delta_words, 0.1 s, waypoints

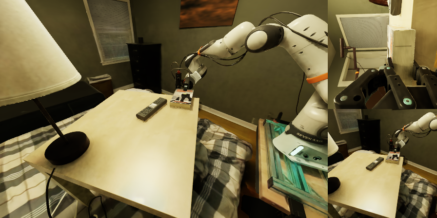R 119 319 633, -33 -1 -94, 1 100 -1, 32. Camera 336, -2 57 82, 100 4 0

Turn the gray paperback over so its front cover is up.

R right 1 down 1 away 2 cw 1 close 32
